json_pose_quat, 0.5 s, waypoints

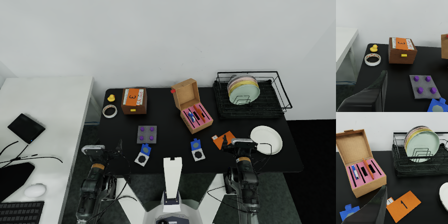R 172 -322 240, 92 -11 -37, -11 -99 2, 100. L 175 276 254, 94 -12 -32, -10 -99 9, 100. Camera -167 10 1078, 51 -2 -86, -5 -100 -1
{"right": {"position": [0.172, -0.322, 0.240], "rotation": [0.039, 0.827, -0.042, 0.559], "gripper": 0.100}, "left": {"position": [0.175, 0.276, 0.254], "rotation": [0.067, 0.812, -0.014, 0.580], "gripper": 0.100}}

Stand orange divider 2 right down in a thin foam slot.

{"right": {"position": [0.190, -0.310, 0.266], "rotation": [0.027, 0.868, -0.002, 0.496], "gripper": 0.096}}
